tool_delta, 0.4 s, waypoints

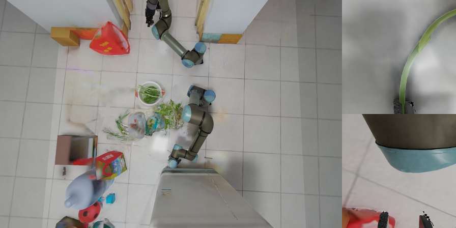R -208 1110 891, -32 94 -12, 37 1 -93, 32. L 15 1432 -330, 0 100 1, -58 1 -81, 4. Camera 1446, 0 100 7, 100 0 0

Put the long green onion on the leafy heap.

R500500500500500500499 L487481497499500500499
